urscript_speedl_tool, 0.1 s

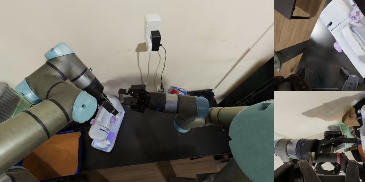R -60 447 263, -98 6 18, 1 97 -25, 57. L -109 527 247, 46 86 -24, -48 46 74, 72. Camera 852, 0 84 55, 100 0 0

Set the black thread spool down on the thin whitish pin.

speedl(in_tool([0.000, 0.000, 0.000, 0.00, 0.00, 0.00]), a=5) # right
rq_move(203) # right
speedl(in_tool([-0.085, -0.054, -0.034, 0.46, -0.46, 0.83]), a=5) # left
rq_move(45) # left
